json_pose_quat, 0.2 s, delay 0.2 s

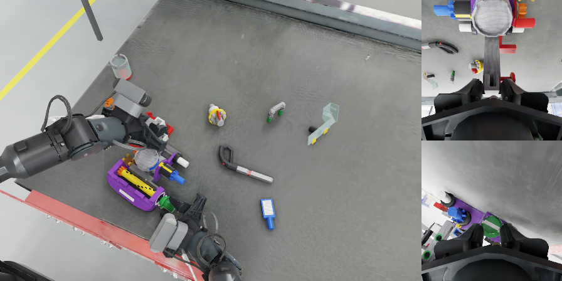R 303 -26 33, 47 77 -44, -84 22 -50, 22. L 437 63 171, 68 -17 -72, 24 97 -1, 26. Camera 131 -195 760, 46 17 -87, 35 -94 0
{"right": {"position": [0.303, -0.026, 0.033], "rotation": [0.518, -0.612, 0.586, 0.114], "gripper": 0.022}, "left": {"position": [0.437, 0.063, 0.171], "rotation": [0.373, 0.111, 0.920, -0.049], "gripper": 0.026}}

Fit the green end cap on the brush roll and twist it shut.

{"right": {"position": [0.306, -0.016, 0.033], "rotation": [0.518, -0.612, 0.585, 0.117], "gripper": 0.000}, "left": {"rotation": [0.373, 0.110, 0.920, -0.050], "gripper": 0.000}}
